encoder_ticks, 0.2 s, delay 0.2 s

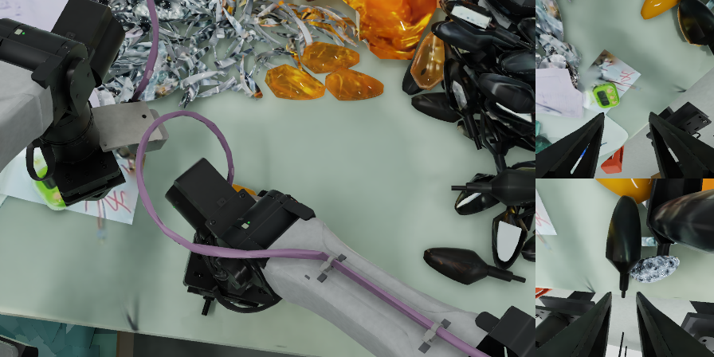R joints 52 89 54 -47 -8 57, 155 8 71, -2 18 -98, -7 -98 -18, 30. L joints -11 87 67 -71 0 45, 250 182 133, -1 0 -100, -82 -57 1, 57. Camera 4 -3 839, 36 -4 -93, 13 -99 9
2642,3060,2663,1509,1962,2693,30,1922,3037,2813,1243,2047,2556,57

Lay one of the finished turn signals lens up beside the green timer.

2661,3082,2616,1598,1975,2732,31,1922,3037,2813,1243,2047,2556,57
